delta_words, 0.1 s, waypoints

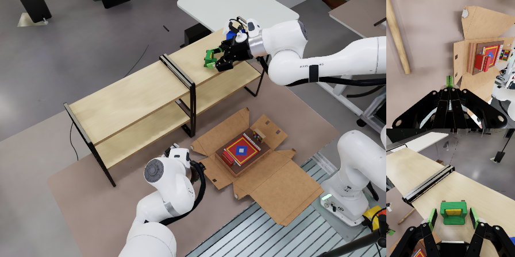R 64 783 825, -86 48 18, 21 0 98, 78. L 22 1053 450, 39 87 32, 68 -50 54, 0. Camera 1150, 0 84 54, 100 0 0

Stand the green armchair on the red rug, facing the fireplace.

R right 1 tipaway 0 close 54 L right 0 tipaway 0 close 1
